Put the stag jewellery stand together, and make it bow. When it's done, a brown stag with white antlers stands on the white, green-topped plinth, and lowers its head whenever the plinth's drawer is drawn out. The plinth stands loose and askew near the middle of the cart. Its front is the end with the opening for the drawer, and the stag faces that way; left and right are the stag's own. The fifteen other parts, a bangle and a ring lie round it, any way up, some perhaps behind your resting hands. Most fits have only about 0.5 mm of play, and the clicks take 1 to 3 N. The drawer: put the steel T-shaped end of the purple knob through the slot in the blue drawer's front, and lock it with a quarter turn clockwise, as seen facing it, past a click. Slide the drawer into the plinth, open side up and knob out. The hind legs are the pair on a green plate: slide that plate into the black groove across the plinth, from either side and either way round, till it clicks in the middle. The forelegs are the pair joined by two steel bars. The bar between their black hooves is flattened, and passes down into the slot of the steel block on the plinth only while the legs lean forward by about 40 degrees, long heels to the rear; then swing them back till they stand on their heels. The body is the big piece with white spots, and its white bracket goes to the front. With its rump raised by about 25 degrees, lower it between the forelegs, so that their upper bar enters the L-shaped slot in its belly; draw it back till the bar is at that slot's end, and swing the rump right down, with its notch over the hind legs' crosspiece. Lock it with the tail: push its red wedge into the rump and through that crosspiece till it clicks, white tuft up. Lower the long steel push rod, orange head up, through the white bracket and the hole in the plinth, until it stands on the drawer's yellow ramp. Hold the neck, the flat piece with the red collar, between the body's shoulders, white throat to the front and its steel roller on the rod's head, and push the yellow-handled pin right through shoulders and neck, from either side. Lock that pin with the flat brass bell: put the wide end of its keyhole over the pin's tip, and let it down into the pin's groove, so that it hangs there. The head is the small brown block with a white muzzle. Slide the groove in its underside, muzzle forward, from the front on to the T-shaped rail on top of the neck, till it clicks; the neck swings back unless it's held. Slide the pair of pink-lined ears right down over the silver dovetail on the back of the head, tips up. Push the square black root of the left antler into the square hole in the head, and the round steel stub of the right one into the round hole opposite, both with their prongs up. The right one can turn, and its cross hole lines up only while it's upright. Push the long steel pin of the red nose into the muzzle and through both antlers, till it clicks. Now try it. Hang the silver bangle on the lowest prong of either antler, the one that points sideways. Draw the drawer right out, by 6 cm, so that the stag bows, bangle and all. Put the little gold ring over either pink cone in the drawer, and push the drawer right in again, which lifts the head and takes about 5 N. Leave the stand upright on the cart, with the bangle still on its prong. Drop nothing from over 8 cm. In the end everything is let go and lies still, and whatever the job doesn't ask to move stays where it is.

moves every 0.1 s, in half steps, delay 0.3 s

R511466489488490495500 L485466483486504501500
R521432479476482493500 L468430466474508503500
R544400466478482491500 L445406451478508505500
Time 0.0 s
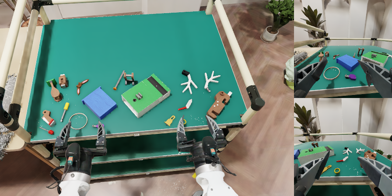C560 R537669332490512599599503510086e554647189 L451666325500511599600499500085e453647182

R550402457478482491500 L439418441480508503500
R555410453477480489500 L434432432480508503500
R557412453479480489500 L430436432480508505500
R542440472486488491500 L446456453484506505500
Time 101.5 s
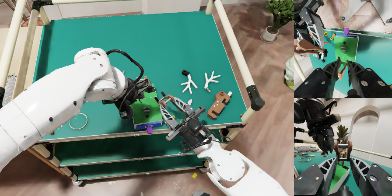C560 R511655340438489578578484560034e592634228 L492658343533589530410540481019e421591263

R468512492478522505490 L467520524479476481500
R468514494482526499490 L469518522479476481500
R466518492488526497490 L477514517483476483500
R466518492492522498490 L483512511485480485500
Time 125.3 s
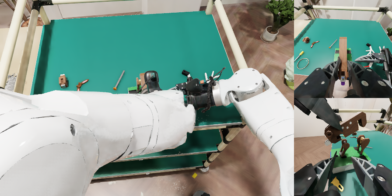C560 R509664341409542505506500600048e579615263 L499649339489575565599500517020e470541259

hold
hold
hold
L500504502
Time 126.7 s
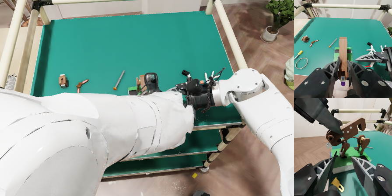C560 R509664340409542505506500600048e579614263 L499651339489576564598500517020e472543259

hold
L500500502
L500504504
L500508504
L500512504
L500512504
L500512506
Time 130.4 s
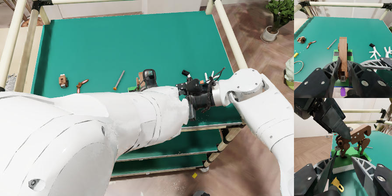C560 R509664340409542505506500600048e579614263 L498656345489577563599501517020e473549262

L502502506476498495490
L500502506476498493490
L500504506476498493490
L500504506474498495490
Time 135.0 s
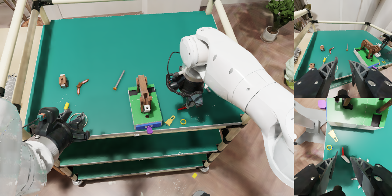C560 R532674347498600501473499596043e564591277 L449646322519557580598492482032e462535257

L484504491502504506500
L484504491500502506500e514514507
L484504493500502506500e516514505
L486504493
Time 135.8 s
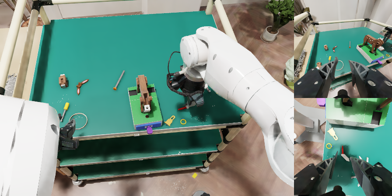C560 R533674348500600501474499596043e564590277 L443648319518557580598500478032e467540259

hold
hold
hold
hold
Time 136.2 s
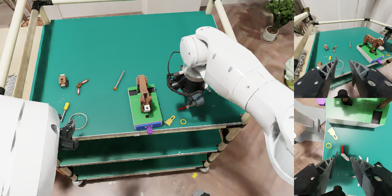C560 R533674348500600502473498596043e564589277 L443648319518558580598500478032e467540259

hold
hold
hold
R494520498500498500485
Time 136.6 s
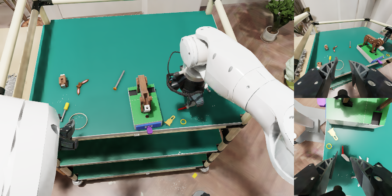C560 R533674348500600501473499596043e564589277 L443647319518557580598500478032e467540259

R488534495500498500485
R488536491498498500492
R492528496500500500491
R494524498500500500491
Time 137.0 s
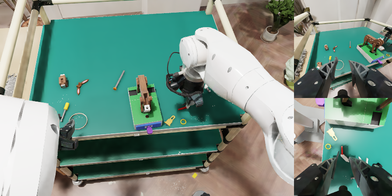C560 R532676348499600502473498596032e563590277 L443647319518557580598500478032e467540259

R496524496500500500495
R496520496
R498512496
R500512498
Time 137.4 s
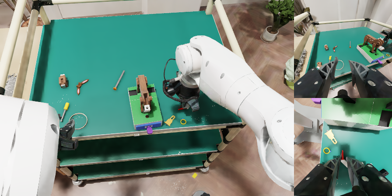C560 R530681347499600502473498596020e561593277 L443647319518557580598500478032e467540259

R498516500
R500518498
R500516498
R500510498498500500481
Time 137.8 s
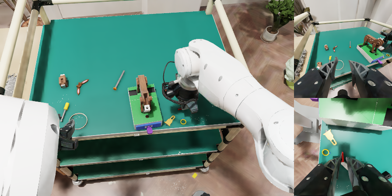C560 R530683347499600502473498596020e560594277 L443647319518557580598500478032e467540259

R500504498498498500481
R500502498500498500493
hold
hold
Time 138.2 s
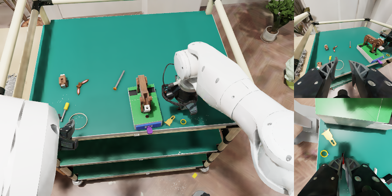C560 R530685347499600502473498596006e559595277 L443647319518557580598500478032e467540259

hold
hold
hold
hold
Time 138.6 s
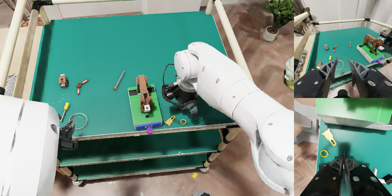C560 R530686347499600502472498596005e560595276 L443647319518557580598500478032e466539259

hold
R500482500504496504497 L500498500497492488496
R500464500508492506497 L500496498493482474500
R496454506517484513497 L502492500494478468500
R488458505523476519497 L504490500496478468500
R488460499525474521497 L506490500496478468500
R484458499525476521497 L506492498494478468500e469482488
R480456497523476521497 L506492498494478468500e471482486
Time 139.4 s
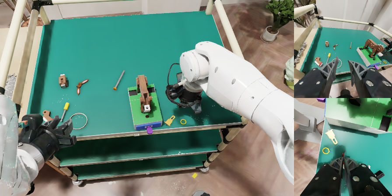C560 R530680347492599510465488593005e571592275 L442647318518558579598482491028e460536258

R480454497523474519497 L506492500494478470500
R480452499525474519497 L506490500494478470500
R480452499525476521497 L506490500494478468500
R480452497525476521497 L506490500494478468500
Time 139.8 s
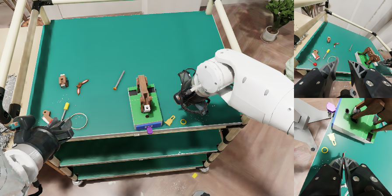C560 R527673346475594523452467581005e587590269 L443646318518558580591460509028e452533256

R478454495525476521497 L506492500494478468500
R476452495523476519497 L508490500494478470500
R478452495523476519497 L506492500494478470500
R478452497525476521497 L508490502494478468500
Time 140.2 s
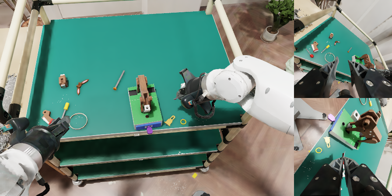C560 R523664346457584534445446564005e596589263 L443645317518558580577441526028e444530253

R478454497523478521497 L508492500494478468500
R478456495523478519497 L510490501496478468500
R478454497523476519497 L508490500494478468500
R480458495523476519497 L510490501494478470500
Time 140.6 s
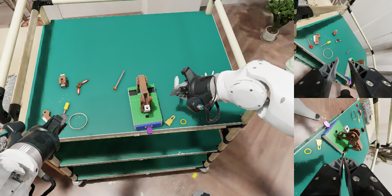C560 R519655345439570538445429543005e602589258 L444644317517558579556428540028e436529249

R484458501523478519497e502520492 L510490503494478470500
R484462499523478519497e498522496 L512492501494480468500
R482460501523478521497 L510490503496478468500
R482464499523478521497 L510490503494478468500
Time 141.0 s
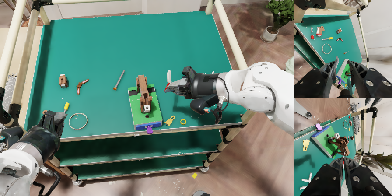C560 R514647344424554535449416519004e603590256 L444643317517558579531420552028e428528246

R486466501523478521497 L514490501494480468500
R488472499523478519497 L512488503496480470500
R490472501523478519497 L512490503494478470500
R490476501523478519497 L512490503494478468500
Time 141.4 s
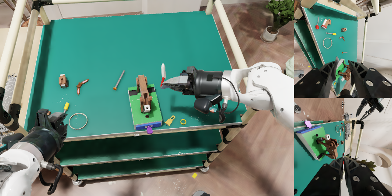C560 R510639342411536529461408496004e602594257 L446642317517558579503419559028e420530242

R492478504523478521497 L514490503494480468500
R496484504521478521497 L514490501494478468500
R500490506521480519497 L514488503496478468500
R502496508517486513497 L514490503496480468500
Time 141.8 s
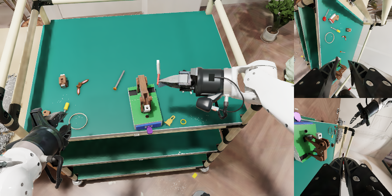C560 R507634341403519516478406474004e595598261 L447641316517559579475425561028e414532239

R504498508514490509497 L514490503494480468500
R504496508508496504497 L514492501494478470500
R502498508 L516490503494478470500
R502494504 L516490503494480468492
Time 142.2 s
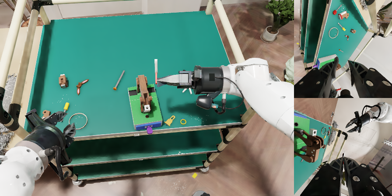C560 R506632341400505504494409459004e585601267 L449640317517558579449436558028e407535236

R502494504 L516490503494480468492
R502494502 L514492503494478468500
R502494502 L516492503496480468500
R500496502e498490506 L514492503496478468500
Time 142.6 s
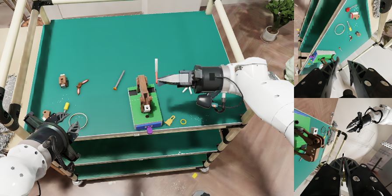C560 R506633341400504503495410458004e582601268 L451639317517559579427453550023e402539233

R500496502e496490506 L514492503494478470500
L516490503494480468500
L516490503494478468500
L514490503494478468500
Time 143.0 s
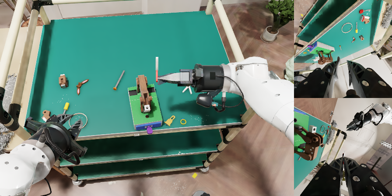C560 R506632342400503503496410457004e582601269 L453638317517559579411474538021e397544231

L516490503496480470500
L516490503496478470500
L516492503494478468500
L516492505494480468500
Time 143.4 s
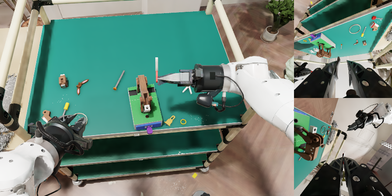C560 R506632342400504503495410457004e582600269 L455637317518559579403497524021e394548229

L514490505494480470500
L514490507496478470500
L514490507496478470500
L510494503497488482500
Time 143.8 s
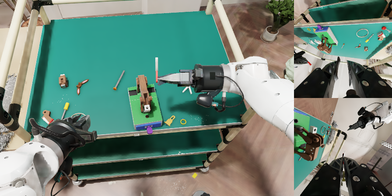C560 R506632342400504503495410457004e582600269 L458636317518559579402521507021e392553229

L506494502500498494500
L502496502
L502496502
L502496502
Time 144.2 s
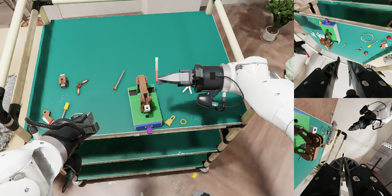C560 R506632342400504503495410457004e582600269 L459635318518558579407536495021e391556229

L502496502
L502496502
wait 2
L504498502497490488500
L510496503493480474500
L514496503494478470500
L512496503494478470500
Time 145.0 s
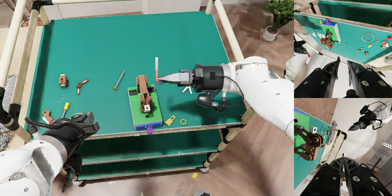C560 R506632342400504503495410457004e582600269 L460634318518558579408538493021e391556229

L512496501494478470500
L512496503494478470500
L514496501492480470500
L514496501492478470500
